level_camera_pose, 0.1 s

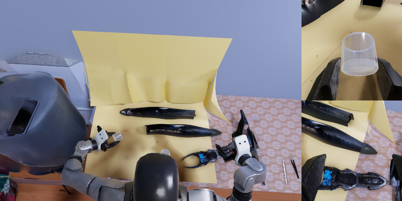R 313 871 234, -28 60 75, 94 2 33, 82. L -160 1033 300, 77 47 43, 49 -1 -87, 41. Camera 1053, 1 90 44, 100 -1 0
R578718309472560575594502533082 L460758325577547543549499413041

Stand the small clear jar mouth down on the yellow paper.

L460758325577547542548499413028
